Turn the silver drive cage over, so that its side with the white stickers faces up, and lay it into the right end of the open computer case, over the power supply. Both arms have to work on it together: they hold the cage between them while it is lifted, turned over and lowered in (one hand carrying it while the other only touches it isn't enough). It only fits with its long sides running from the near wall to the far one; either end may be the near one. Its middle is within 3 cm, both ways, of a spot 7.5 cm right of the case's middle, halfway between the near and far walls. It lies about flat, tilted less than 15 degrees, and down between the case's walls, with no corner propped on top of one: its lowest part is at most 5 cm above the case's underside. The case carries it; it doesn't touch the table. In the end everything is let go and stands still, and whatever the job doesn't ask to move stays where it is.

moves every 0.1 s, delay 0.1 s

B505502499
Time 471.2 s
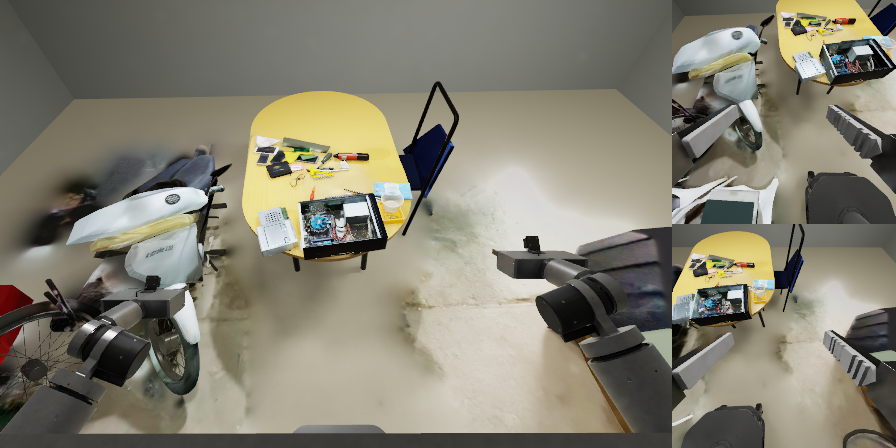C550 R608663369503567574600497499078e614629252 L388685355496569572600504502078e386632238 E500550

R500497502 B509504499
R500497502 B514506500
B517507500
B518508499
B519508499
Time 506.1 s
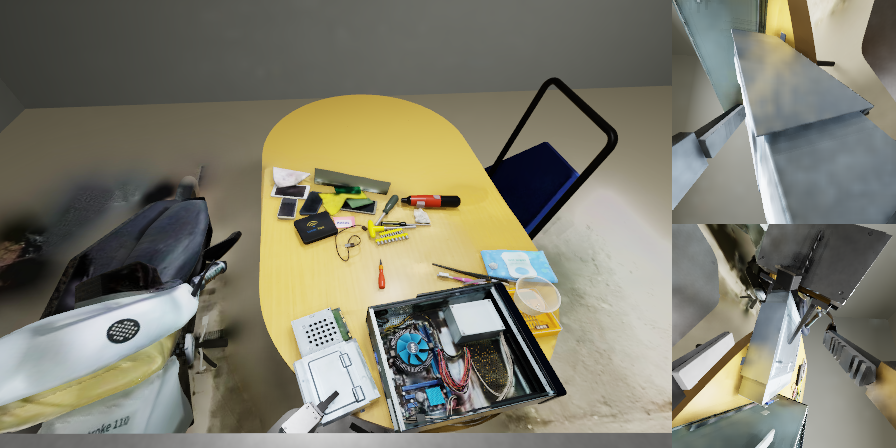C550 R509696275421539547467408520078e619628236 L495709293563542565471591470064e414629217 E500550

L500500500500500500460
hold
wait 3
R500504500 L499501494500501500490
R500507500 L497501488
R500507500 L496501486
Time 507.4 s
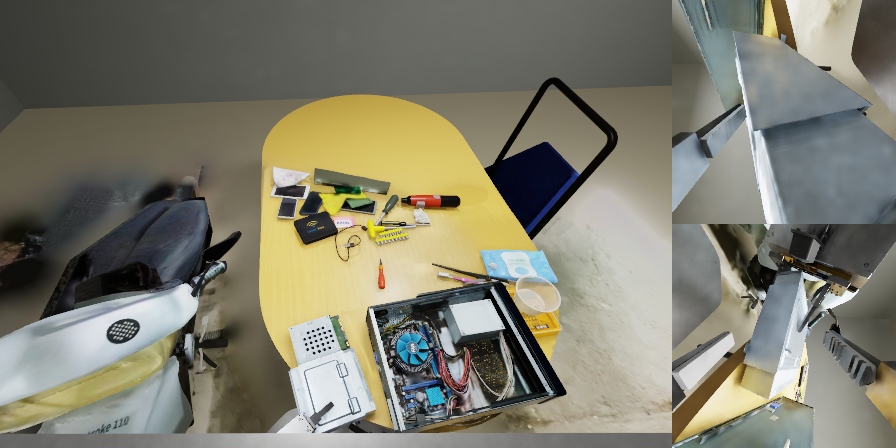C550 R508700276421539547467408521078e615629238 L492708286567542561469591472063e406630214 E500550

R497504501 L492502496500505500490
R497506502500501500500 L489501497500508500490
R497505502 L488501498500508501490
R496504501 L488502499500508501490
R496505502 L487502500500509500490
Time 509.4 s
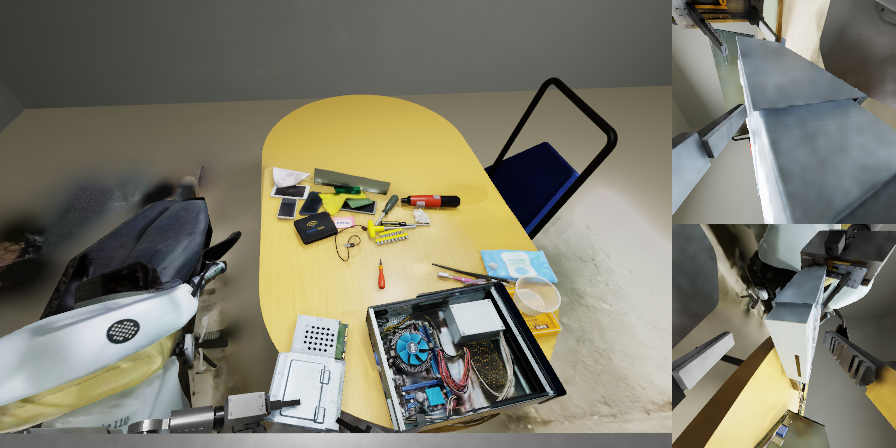C550 R502707279421539548467408521078e602630242 L473708290589541520460591490062e371628253 E500550

R497502501 L495501504500504500490
R498501501 L495501504500505500490
R498501501 L496501503500504500490
R498501501 L497501503501503500490
R498501501 L497500503500503500490
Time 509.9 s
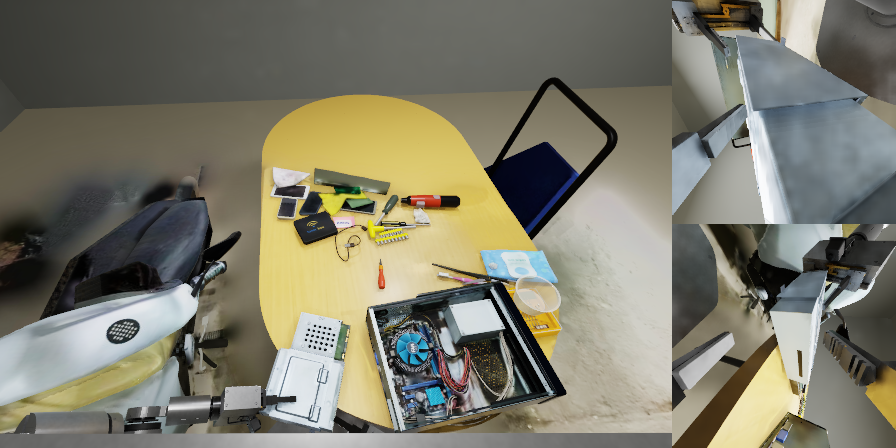C550 R500707280421539548467408521078e600630243 L471708292590541513459591493061e372627257 E500550

L497500502
R499500501 L498501502500502501490e502502497
R499500501 L498501501500502501490e503502496
R498501501 L498501501501502500490
L498501501500502500490
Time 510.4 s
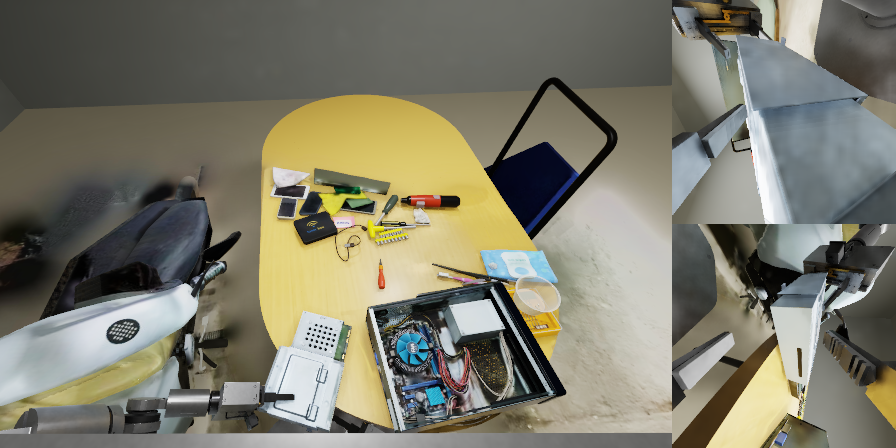C550 R500708280421539548467408521078e599630243 L470708292590542510459591495061e372627258 E500550

L498501501500502500490
R499501500 L498501502e504502498
L498501502500502500490e505503496
R499500501 L498501501
R499501501 L499501501500502500490
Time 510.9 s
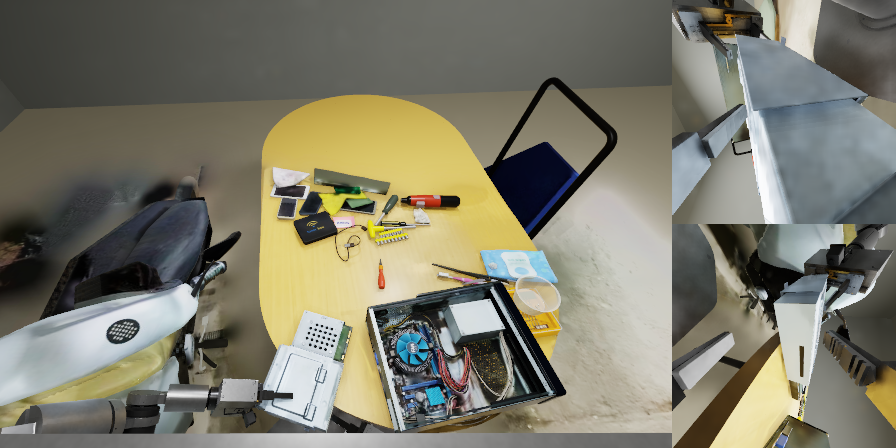C550 R499708281421539548467408521078e598630243 L469708293591541507459591496061e374627258 E500550

L499501501500502500490
R498501500 L499500502
L498501502500502501490e504502496
R499500501 L498501501e506503496
R500500500 L500500500500500500490 B500500500
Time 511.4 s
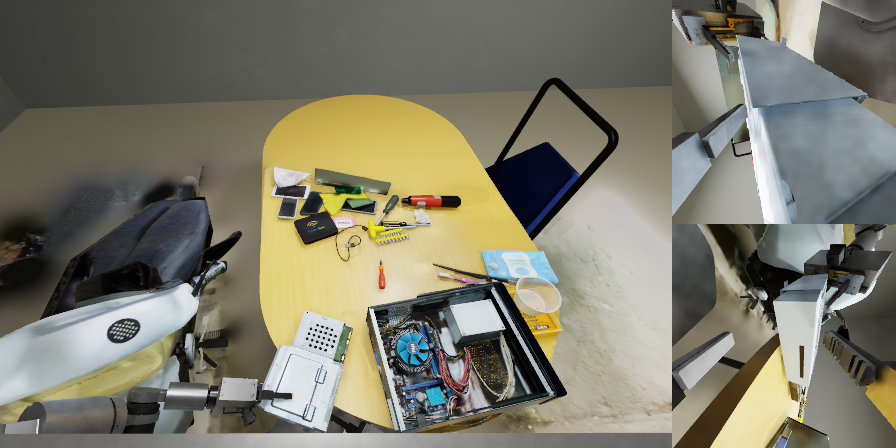C550 R499708281421539548467408521078e597630243 L468708293591541504459591496061e375627259 E500550

R500500500 L500500500500500500490
L503500503
L503500500
L505501495
L504501496
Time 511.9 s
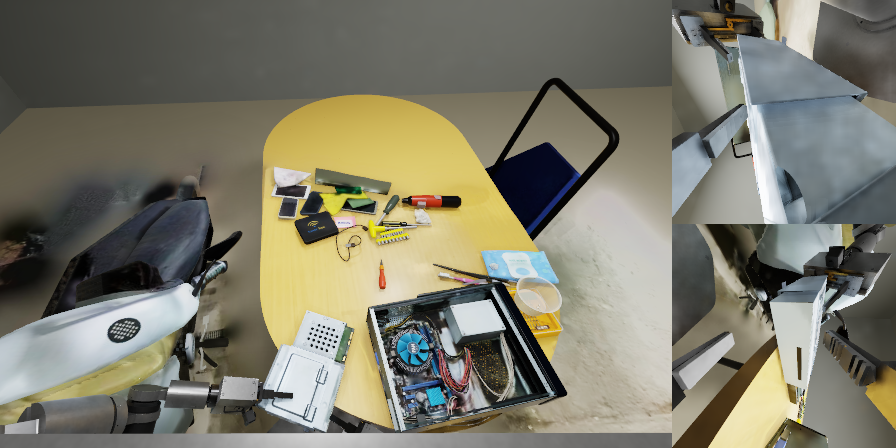C550 R498708281421539548467408521078e597630244 L469708293591541504459591497061e375627259 E500550

L501501498
hold
hold
L501500499500500500518
L501500499500500500518
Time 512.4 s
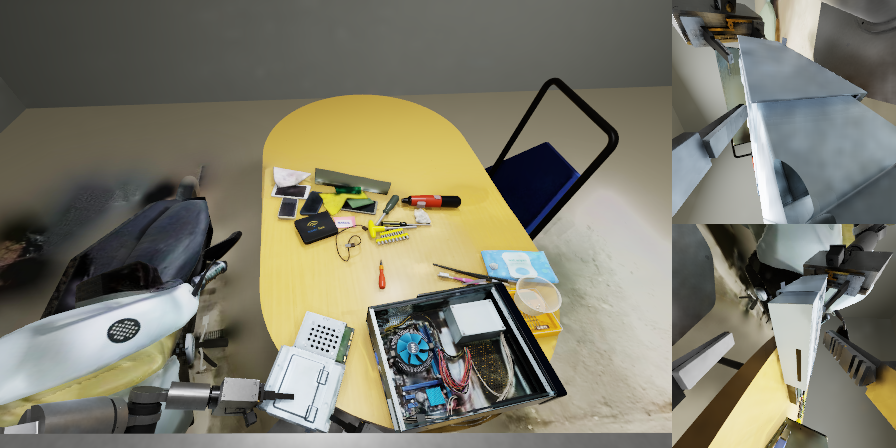C550 R498708281421539548467408521078e597630244 L469708293591541505459591496063e375627258 E500550

L500500499500501500512
hold
hold
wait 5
R495501503 L502500503500498500500
R490501506 L504500506500497500500
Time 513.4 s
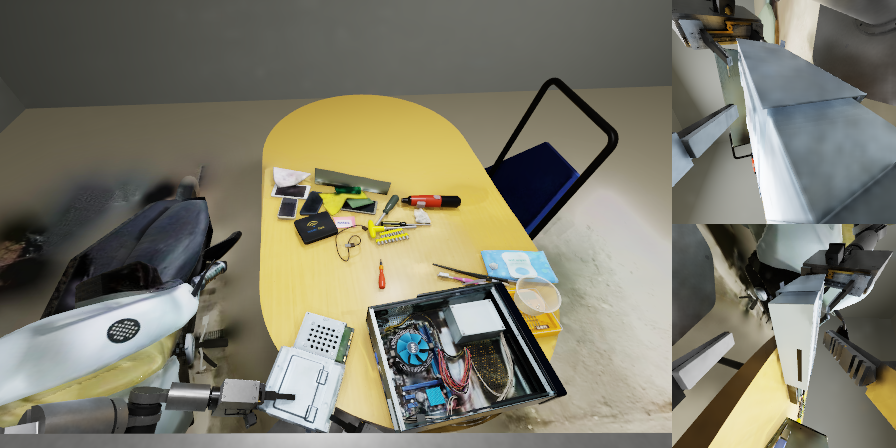C550 R498708281421539548467408521078e596629244 L469708292591542504458591496078e375627258 E500550

R488500507 L504501506500497500500
R489501506 L504501506501497499500e508505491
R489501506 L504500506501497499500e508505489
R490500506 L505500504500497500500
R491500505 L504501504500497500500
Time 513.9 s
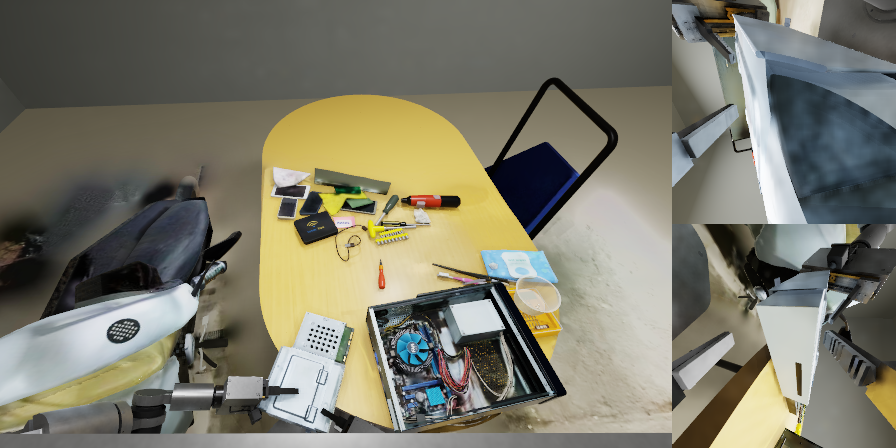C550 R493709284421539548467408521078e589628245 L471708295591541510459591495078e378629255 E500550

R492500504501499500500 L503501504
R492500504 L503500504500498499500
R493500503 L502501503
R494500503 L502501503500498500500
R495500503 L502500503
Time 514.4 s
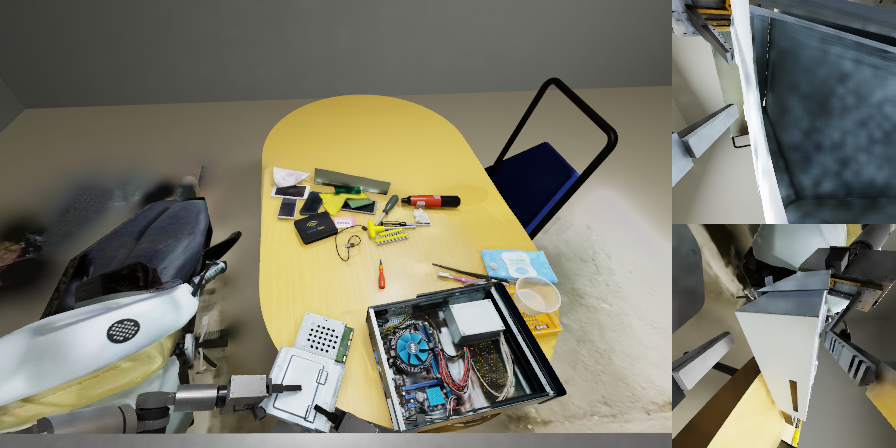C550 R489709286421539547467408520078e582627246 L473709297591540513460591493078e380629254 E500550

R495500503 L502501502500499500500
R496500502 L501501502
R496499501 L501500502500499500500
R496500502 L501500502
R496500502 L502501502500499500500
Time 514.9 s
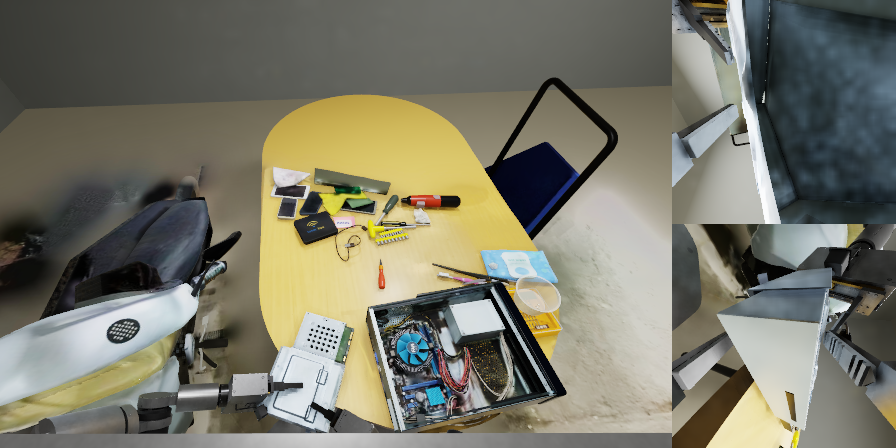C550 R487709288421539547467408520078e577625246 L473709298590541515460591493078e381630253 E500550

R496499501e494498500 L502501502500498499500
R497500501e497499501
R498501501 L501500501
R498500502
R497500501 L501501501
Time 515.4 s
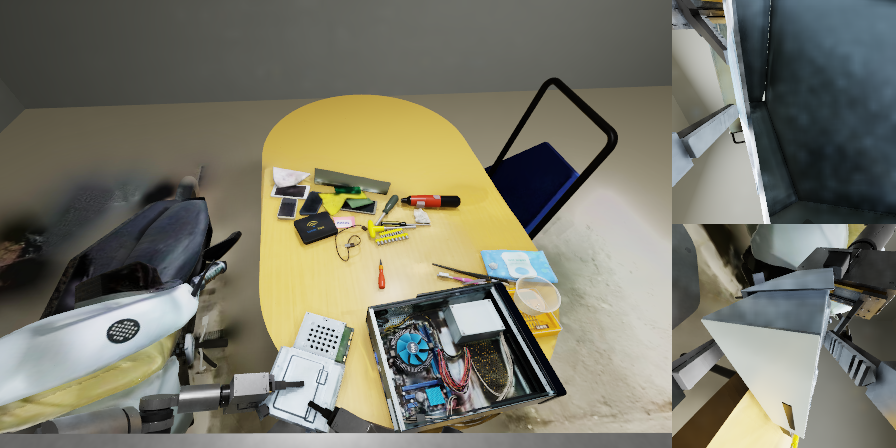C550 R486709288421539547466408520078e572624245 L474709299590540517461592492078e382630253 E500550

R497501501 L501501501500499500500
R498501501
R498500502 L500501501
R498501502
R498501502 L501501501501499500500
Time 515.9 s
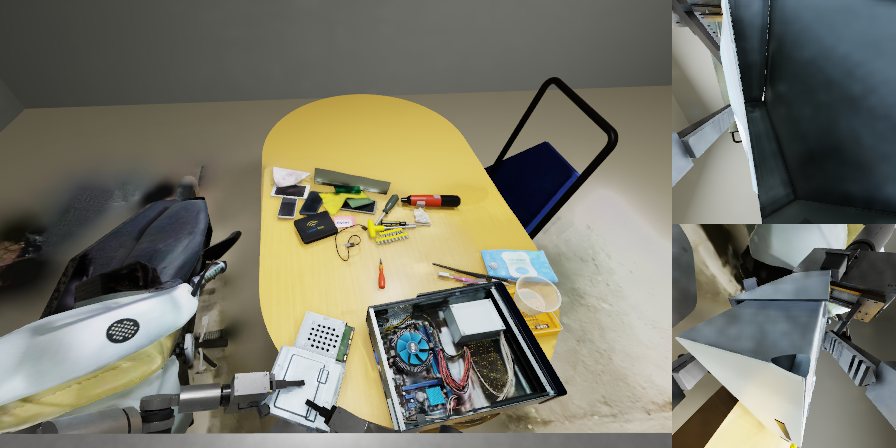C550 R484709289421539547467408520078e571623244 L474709299590540517461592492078e382630253 E500550

R498501501 L501501501e506499497
R498500501 L501501501e507498499
Le505497501
R499501501500499500460 L501500501500499500460e504497501
R500501501500500500460 L500500501500499500460e503497501
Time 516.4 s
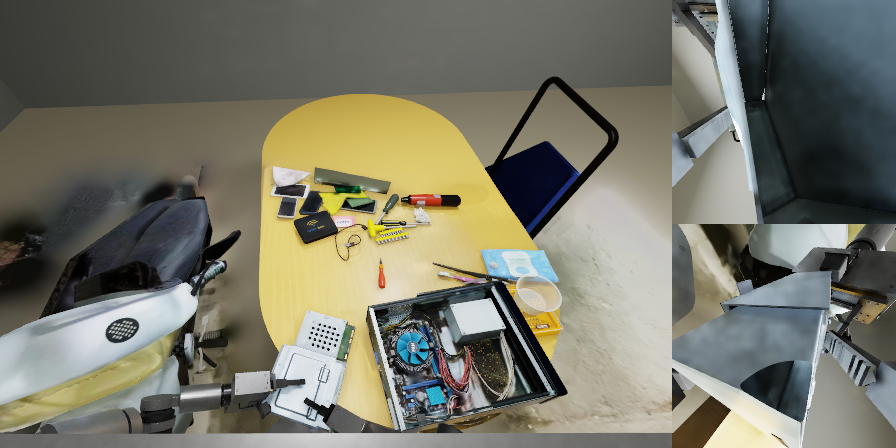C550 R483708289420538547467408519071e570623245 L475708300590539519461592492072e383630252 E500550

R500500500500500500460 L500500500500500500460
R500500500500500500460 L500500500500500500460
R500501500500500500460 L500500501500500500460
hold
hold
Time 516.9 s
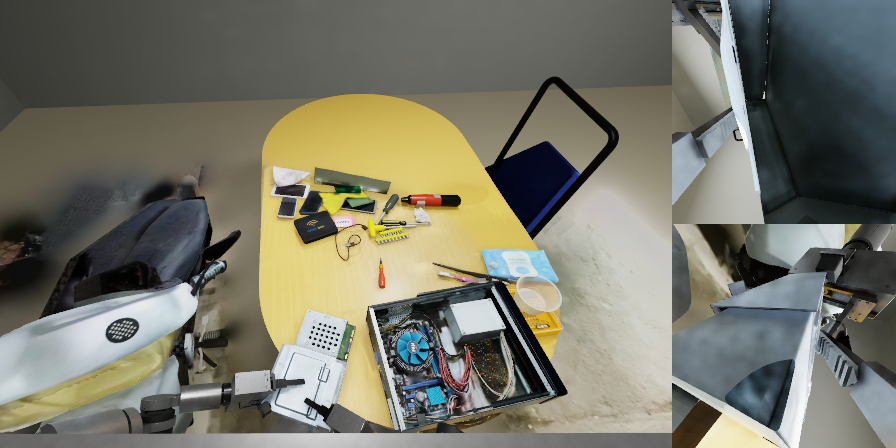C550 R483707290420537547468407519063e570623245 L475708300590539519461592493066e382630252 E500550

hold
hold
hold
R500495498498500502490 L500495498497499498490
R501490496495500504490 L500489496493499497490
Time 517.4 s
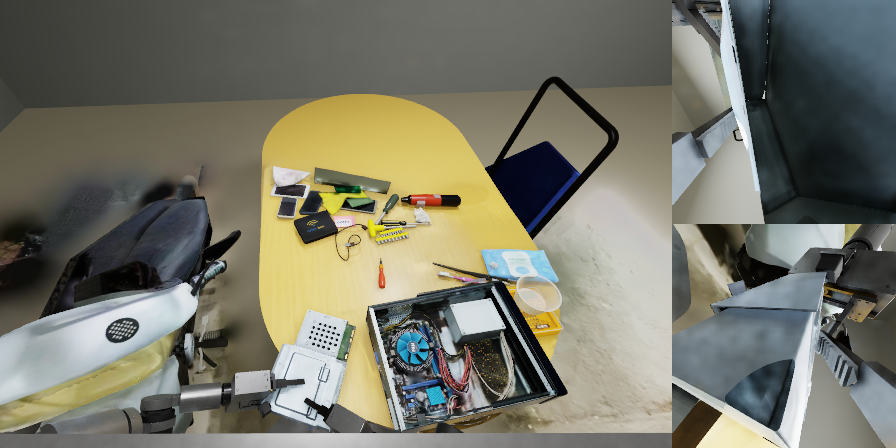C550 R483707289420537547468407519063e572623245 L475708300590539519462592492066e382630252 E500550

R501487495494500506490 L499485495492499497490
R502487498494500506490 L499487496493500497490
R502488496495500505460 L500487496494500497460
R503488497495501506460 L500487496494499497460
R502488497495501506460 L500488496494499497460
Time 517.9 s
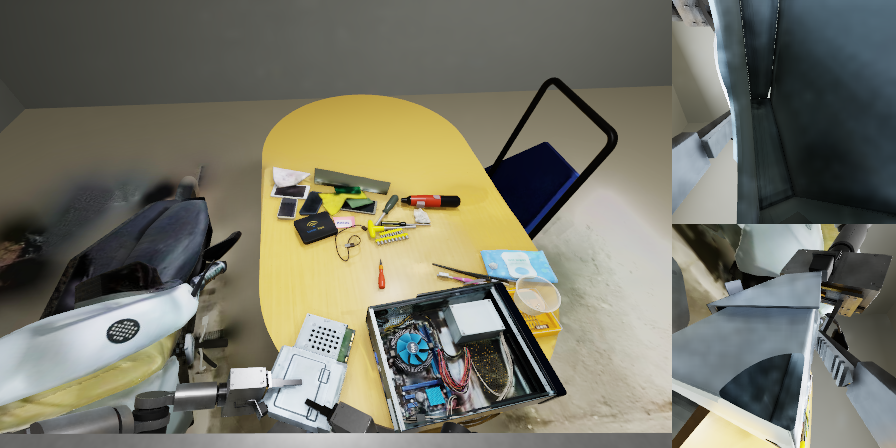C550 R483701287416533544478407528059e585626253 L474702298592537515467592479060e377629252 E500550

R501487497495501505490 L501487496495500498460
R502490497496501504460 L501489497496500498460
R502496498498501502460 L500495499498500499460
R501500498499500501460
hold
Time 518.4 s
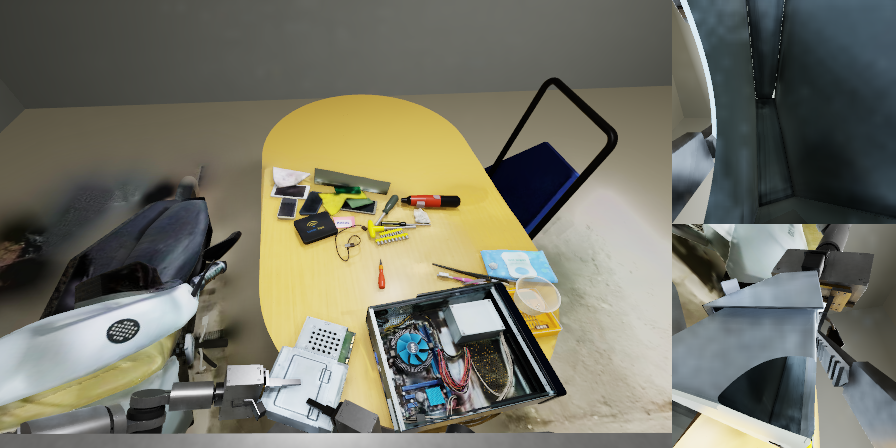C550 R484697287415530543484407533056e589627254 L475699296593535513469591472058e374629251 E500550

hold
hold
hold
R500494498498501502490 L501495498498500499490
R500488498496501504490 L501490497496499498490
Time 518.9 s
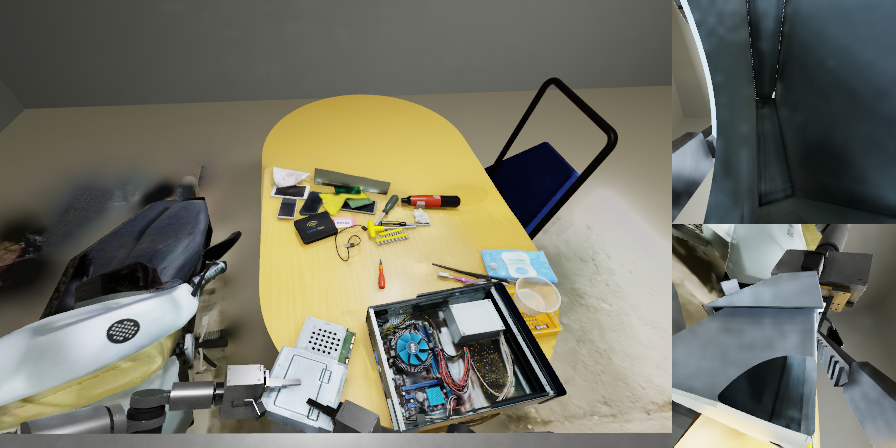C550 R484696286415529543485407534055e590627254 L475698296593535513470591472058e374628251 E500550

R501487497495501505490 L501489496495499498490
R501486497495501505490 L501490496495499498460
R502486498495501505490 L501490496495499498460
R501491498497501503490 L500493498496499499460
R501491498497501503490 L501492497496499499490e498500493
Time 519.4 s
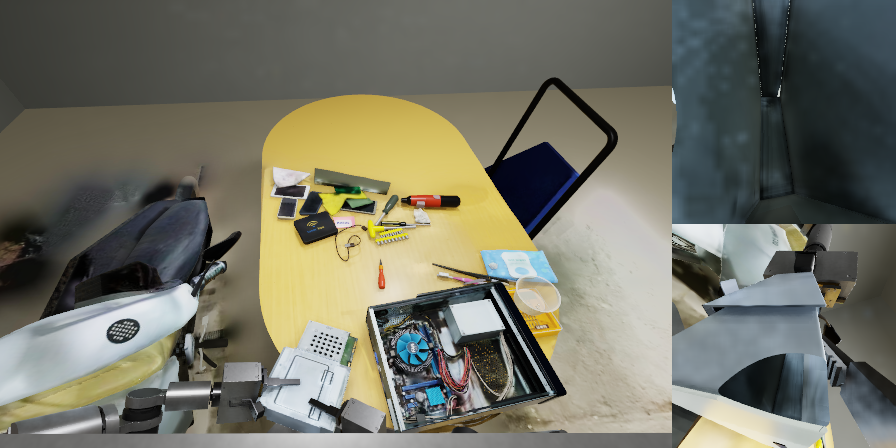C550 R485690285413526542493409542053e596627255 L475693295594533512473590464054e370628251 E500550

R502487497496502505490 L502489496494499499490e497500491
R503486496495502506490 L503488495494499498490
R503486496495502506490 L503488495494498498490
R502489497496501504490 L502491495495498499490
R503488498496499504490 L501491495494499498490
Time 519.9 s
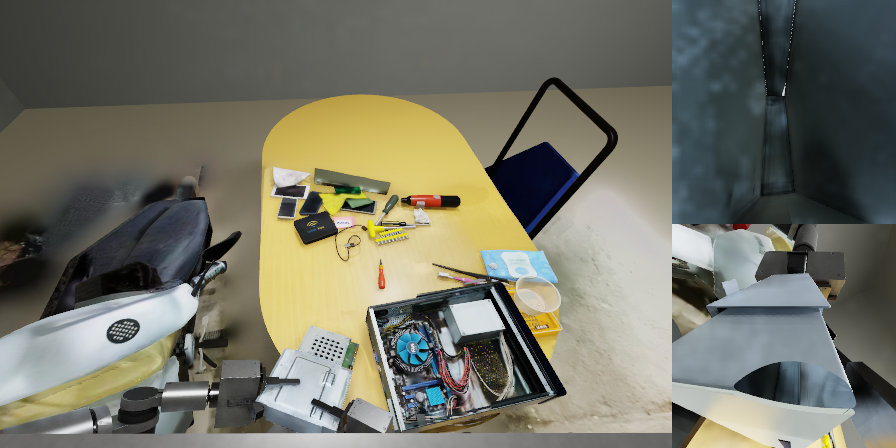C550 R486685283412522543502413549051e600628255 L476688293594531511477586455050e368627248 E500550

R504487497495498506490 L502489494493499497490
R505486497495498506490 L503488494493498497490
R504488498496498505490 L502490495494498497460
R504489498496495505490 L501490494494499495460e502502489
R505487498495493506490 L502488492493498494460e504503486
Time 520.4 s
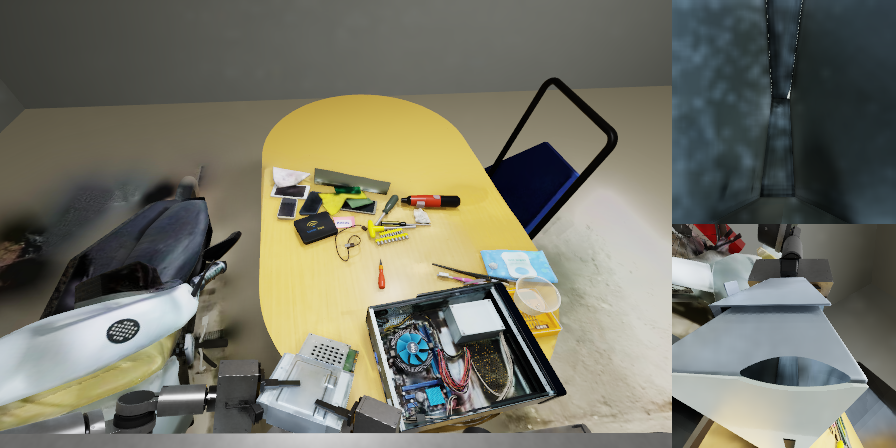C550 R487678281409517537508419558049e605626260 L477682291596527511483581443047e366627246 E500550

R505487499496493505490 L503488491493498494490
R505487498495491505490 L503489491492499494490
R506487498493490504490 L504489491490499494490
R505490499496492502490 L503491493492499495490
R506491499498492502490 L504490493495499495490
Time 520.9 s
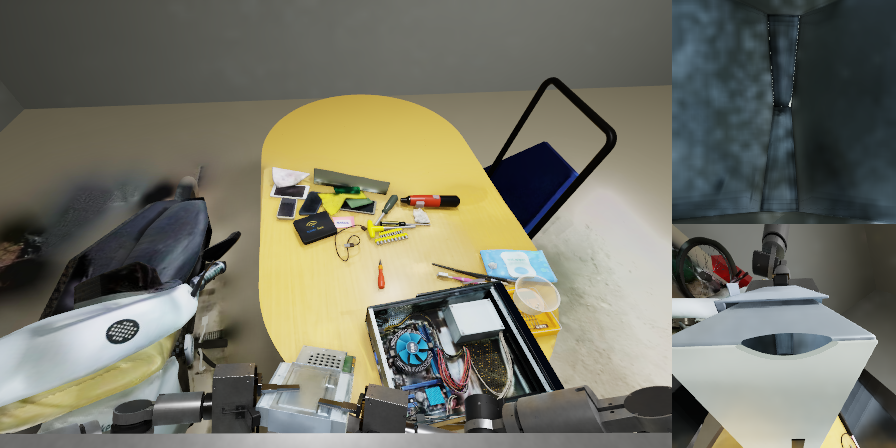C550 R489671280403512521506428569047e609621272 L479677287598518511493573432046e367628242 E500550

R507489497499490503490 L505489491496499494490
R507488498500490502490 L505489492497499493490
R507489498501489502490 L506488492499499493490
R507489497501489503490 L506489492501499493490
R507489496502489503490 L506489492501499493490
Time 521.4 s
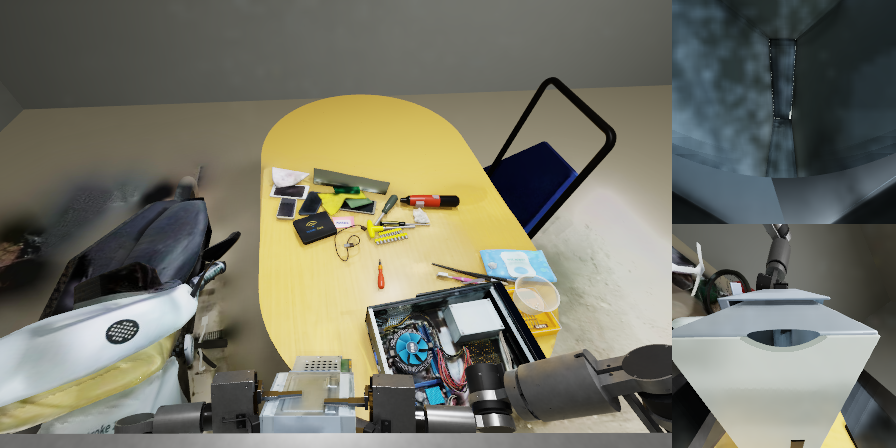C550 R493666279400508503497431573046e610614283 L481672283599508512503569428046e369629238 E500550

R505493498502493502490 L504492494501499496490
R506493498501493502490 L505493494501499496490e510502490
R508491496501490502490 L507491493501499494490
R508490496501489502490 L508490492502499493490
R505494498501493502490 L505494494502499495490
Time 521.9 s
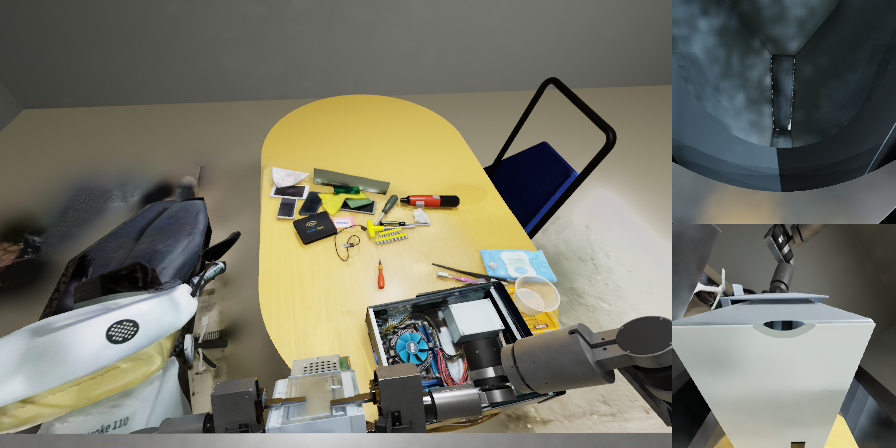C550 R497662277401504487487431571046e608608290 L484667279599497514512569428046e374630233 E500550

R502492499496498500490 L502492497496500497490
R500487500491500499490 L501488498490500498490
R500485501490500498490 L501487498490500498490
R500490501494500499490 L500493498494500499490
R501490501494500499490 L500492498494500499490
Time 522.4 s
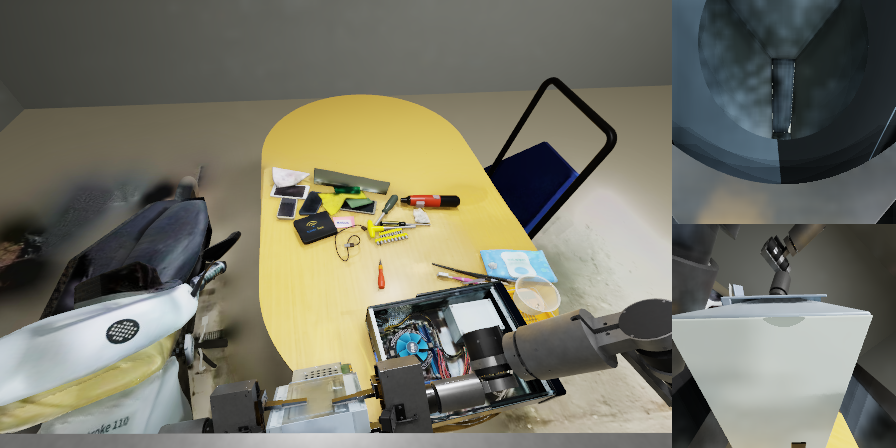C550 R497657277402504482484441579046e609603295 L485662278599494515516558420046e373630230 E500550

R501487500490500498490 L500488498490500498490
R500486500489500498490 L500488498489500497490
R500486501488500498490 L501488498488500497490
R501485501487500498490 L501487497487500498490
R501487501490500498490 L501489498490500498490
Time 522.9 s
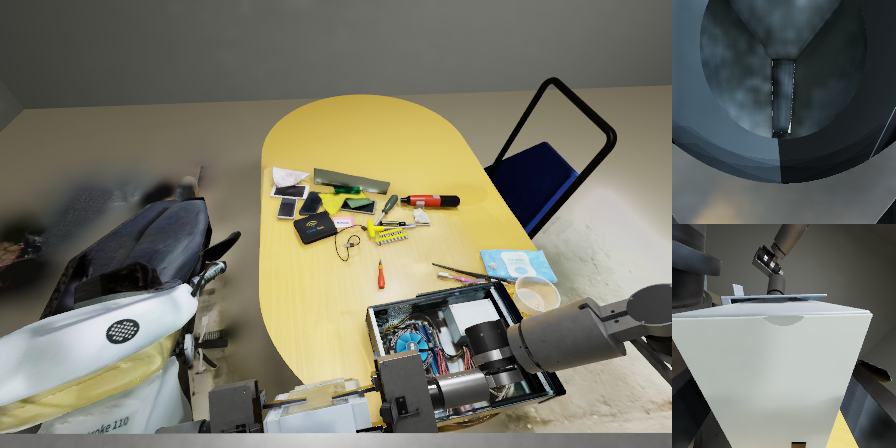C550 R497651277402504482482459589046e610599298 L486657277598493516518541410046e370629229 E500550

R501488502489500498490 L502490498489500498490
R502486503485500498490 L503488499485500497490
R502490502490500499490e508497500 L502492499490500498490
R501493506493500499490e508498499 L501494503493500498490e503500497
R501493510490500498490 L501494508490500498490e503501499
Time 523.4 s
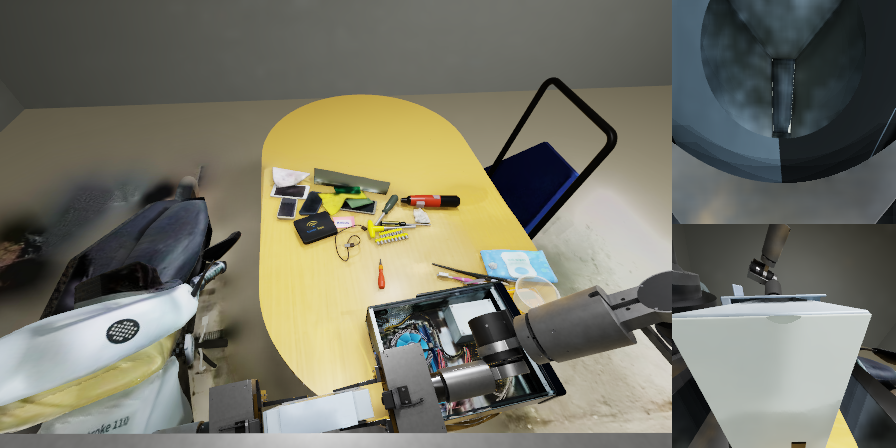C550 R498646278402504481480480596046e612595300 L487652277598492518519519404046e368628229 E500550

R501492512489500498490 L502493509489500498490
R501495508494500499490 L501496506494500499490
R501496508494500499490 L502497506494500499490
R502496511490500498490e503498500 L502496509490500498490
R502495513489500498490e505499499 L502496510489500497490
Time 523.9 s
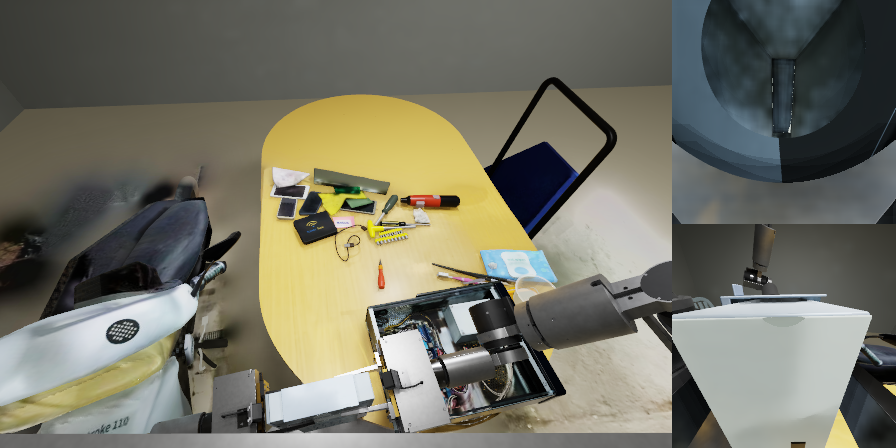C550 R499644283402504480480497598046e612592302 L487650281598492520520502402046e368628230 E500550

R502496513489500499490 L503497510489500497490e505501503
R502498513488500499490 L503498510488500498490e506502502
R502498512489500498490 L503498509489500498490
R503498512489500498490 L503499510489500498490
R503498514488500498490e502500499 L504499511488500498490
